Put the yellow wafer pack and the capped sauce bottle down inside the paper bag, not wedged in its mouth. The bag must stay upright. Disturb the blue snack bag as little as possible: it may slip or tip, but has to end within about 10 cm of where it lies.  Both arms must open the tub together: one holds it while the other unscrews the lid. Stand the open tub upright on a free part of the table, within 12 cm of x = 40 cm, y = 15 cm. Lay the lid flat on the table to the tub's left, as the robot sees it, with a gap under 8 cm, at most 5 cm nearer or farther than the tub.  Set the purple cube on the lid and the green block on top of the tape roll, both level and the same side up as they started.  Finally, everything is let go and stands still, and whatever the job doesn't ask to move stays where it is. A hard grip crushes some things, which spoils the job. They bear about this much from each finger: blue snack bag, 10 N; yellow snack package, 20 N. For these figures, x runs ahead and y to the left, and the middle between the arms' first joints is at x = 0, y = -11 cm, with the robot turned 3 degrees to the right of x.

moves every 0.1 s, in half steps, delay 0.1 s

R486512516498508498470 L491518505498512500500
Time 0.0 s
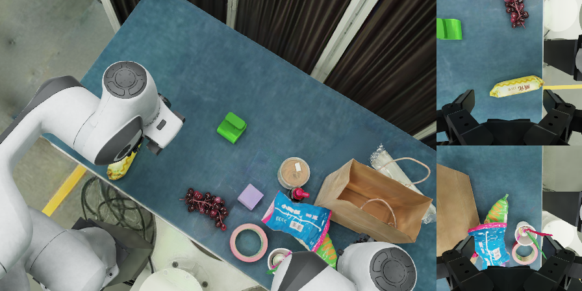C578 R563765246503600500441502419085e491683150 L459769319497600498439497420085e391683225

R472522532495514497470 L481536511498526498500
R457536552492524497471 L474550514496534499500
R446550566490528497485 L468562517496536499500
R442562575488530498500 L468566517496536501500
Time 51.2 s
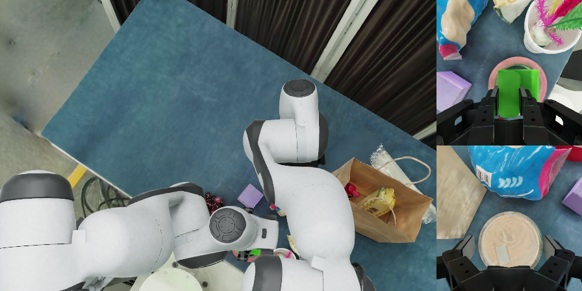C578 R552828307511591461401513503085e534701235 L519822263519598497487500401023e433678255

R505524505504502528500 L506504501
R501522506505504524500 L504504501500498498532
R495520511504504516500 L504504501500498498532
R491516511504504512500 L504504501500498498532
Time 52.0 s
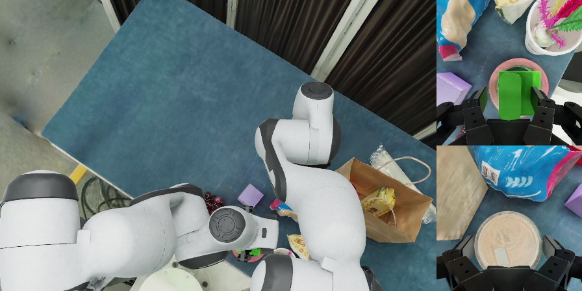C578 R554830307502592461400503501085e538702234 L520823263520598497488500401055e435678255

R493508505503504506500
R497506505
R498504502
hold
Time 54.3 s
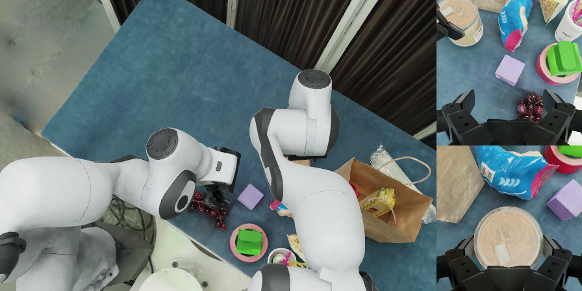C578 R548819311501593464401497490081e536698232 L506806296543590488477498403085e406676265

R486474486497470490490 L465478541484512474500
R486476486497466490490 L463478552484512472500e431518530
R490478485497470490490 L471478540485510476500e444514522
R490480485499470490490 L468480545484510474500
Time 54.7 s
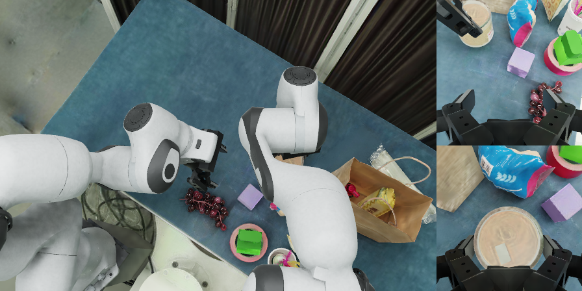C578 R545818313504593464402496479081e534698232 L501805305549585483473497404085e399677269

R490480485499468490490 L462484550486510474500
R488480486499464490490 L454486561486512470500
R492482485499470490490 L462486548486510474500
R490482487501470490490 L462488546486510474500
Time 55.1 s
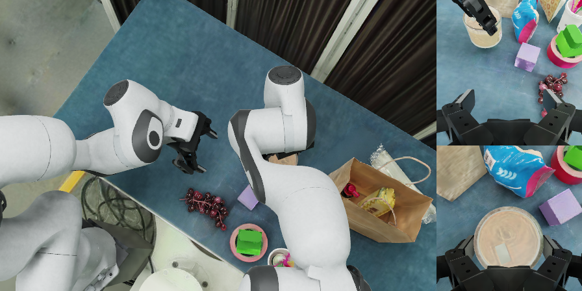C578 R540818314509593465407496464081e532697232 L493805315558578476467495406085e395679273

R490482489501468490490 L461490542486510472500
R489482491503464490490 L454496547486512472500
R493482491503470490490 L461498540489510475500e498510529
R491482491503470490490 L453502541489510477500e501512534
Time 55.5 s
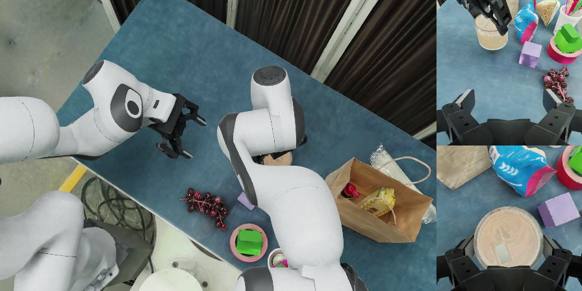C578 R536818315514593467413496451081e530697232 L486805324566569470463495407085e392681277

R491482491503468490490 L447508542489510479500
R489484493503464490490 L436516547487512480500
R493484493503470490490 L445516538490512485500
R491484493503470490490 L440518534490514485500
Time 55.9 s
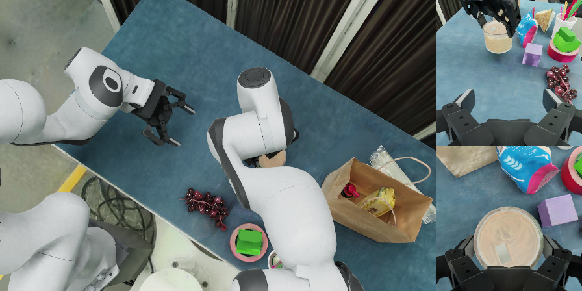C578 R532818316519593469421496439081e529697232 L478806332573559466460497408085e389684283

R491482493503468492490 L438518533489516481500
R489482495503464492490 L432520536487516476500
R495482493503470492490 L445520528487514476500
R493482493503470490490 L445524528484512470500e384600566
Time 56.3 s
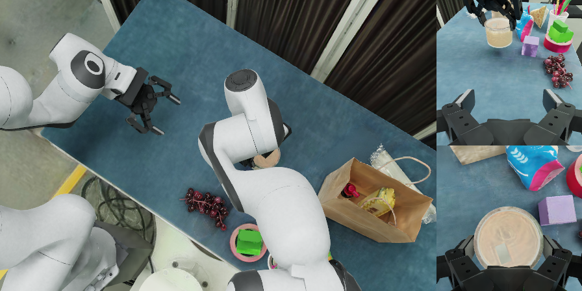C578 R529818317523594473430496429081e527696232 L468808339574555461455498411085e385688288

R491482493503468490490 L444530530482514468500e382614569
R487482496503464490490 L436534535481516466500
R491482493503470490490 L449530529484514474500
R485482496505464491490 L466542519482514468500
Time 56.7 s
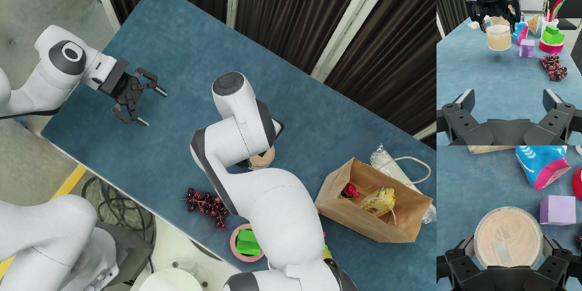C578 R526818318526594476439496421081e526696232 L460810344578545457452499412085e375697295

R480480499505456491490 L480554505479516463500
R476480499505450491490 L513560478476516461500
R473480498505450489490 L541564460475512463500e438650561
R479480497503458490490 L552558450478510471500
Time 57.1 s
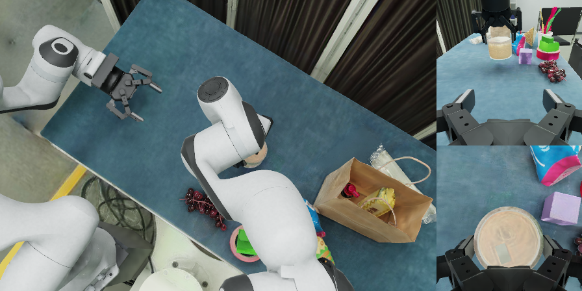C578 R520818320530594483458497409081e524695232 L457814348583527451449501414085e365712303

R477480497503456490490 L557548446483510478500
R476480501505450491490 L555540448488510486500
R472482504505446491490 L549536449493508495500
R468482502505444491490 L547532447496508499500
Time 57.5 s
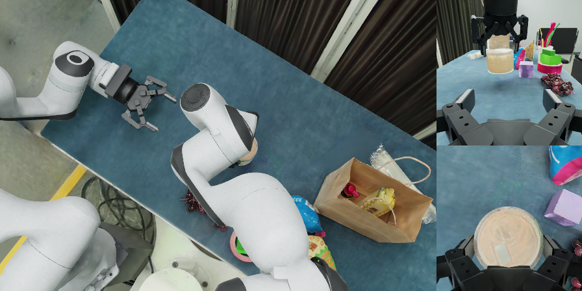C578 R513818322533594491479498402081e522694232 L467819342585513449448501415085e361724309

R466482503505442491490 L530526455498508502500e489532506
R466480503505442491490 L515518464498506500500e486526500
R466480503505442491490 L502514473
R466480503505442491490 L495514476
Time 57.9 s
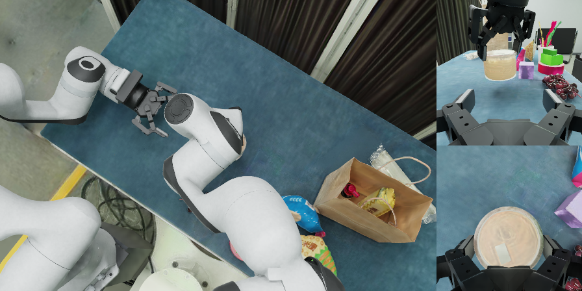C578 R506818325533594501506499400081e521694231 L472821339584512447447501415085e362727311

R466480505505442491490 L495514478
R466480505505442491490 L495514478
R466482505505444491490 L495514478
R464482505505444491490 L496510484
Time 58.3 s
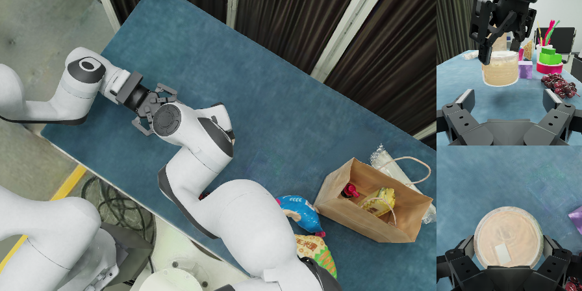C578 R498818327531594511534500406081e520693231 L472822338583513446446501416085e362727311

R464482505505442491490 L499506492
R462482505505442491490
R462484505507442491490
R462484503505444493490 L500496502
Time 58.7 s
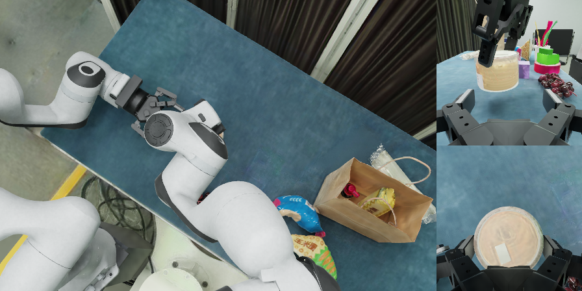C578 R491817330527594520559501419081e519693230 L472823336584511446446500416085e360730310

R476486499505460493490 L500496502
R480488499505464493490
R484488500505464493490 L496500503
R482490500505464493490 L494502501
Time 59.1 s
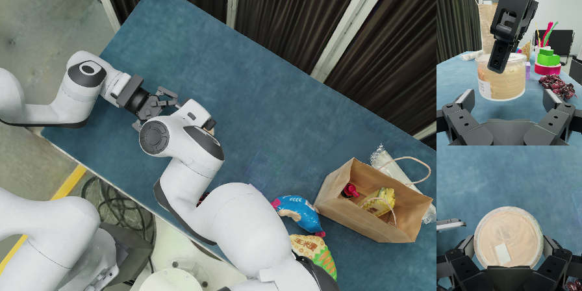C578 R485817332522594527575501433081e519693230 L472822336583511446446500416085e360730310

R488492498503472494490 L494502501
R490494497503476494490 L494502501
R490494497503478495490 L496502501
R490496499503476495490 L496502501
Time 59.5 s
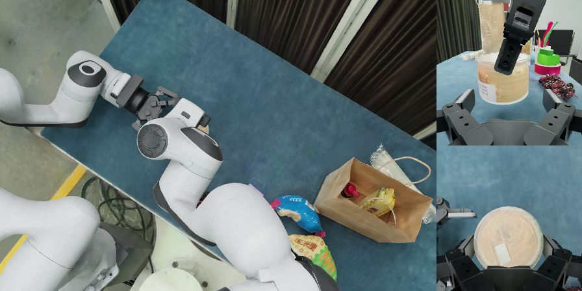C578 R482816333519594530583501444081e519693230 L472822336583511446446500416085e360730310

R488498500503476495490 L496502501
R488500500503476495490
R494500497504482497490
R497502496504488497490 L498500498
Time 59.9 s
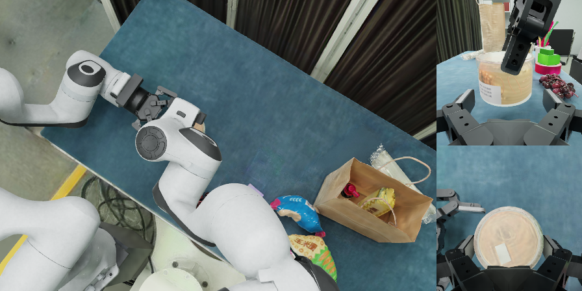C578 R479815333517593532588501452081e519693230 L472822337584511446446500416085e360730310

R501502496502492498490 L497500496
R505502495502494498490
R505502495
R505502495 L499500496
